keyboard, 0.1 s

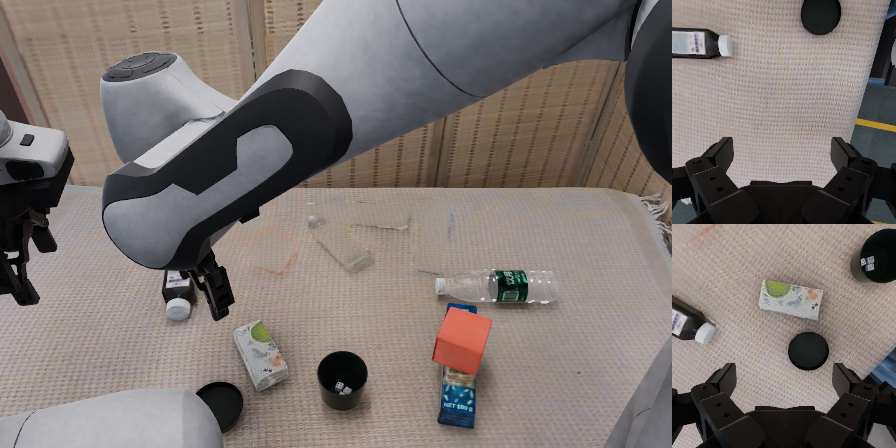R -182 515 449, -1 100 4, 63 3 -77, 85. L -377 456 432, 0 100 0, 18 0 -98, 85. Camera 725, 0 66 75, 100 0 0

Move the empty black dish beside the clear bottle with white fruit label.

-
